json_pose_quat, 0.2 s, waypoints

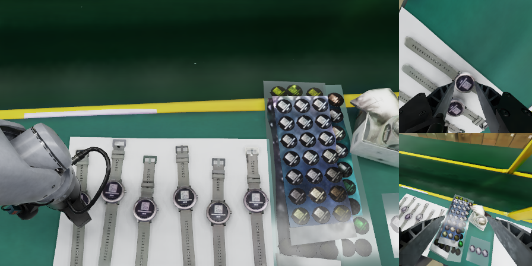R 356 -294 338, 56 16 -81, 27 -96 0, 82. L 304 247 32, 0 0 -100, 80 60 0, 39. Camera 108 23 847, 37 -2 -93, -5 -100 0
{"right": {"position": [0.356, -0.294, 0.338], "rotation": [0.042, -0.943, -0.128, -0.303], "gripper": 0.082}, "left": {"position": [0.304, 0.247, 0.032], "rotation": [0.000, 0.445, 0.896, 0.000], "gripper": 0.039}}

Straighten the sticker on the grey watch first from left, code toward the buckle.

{"left": {"position": [0.304, 0.257, 0.063], "rotation": [0.002, 0.449, 0.893, 0.001]}}
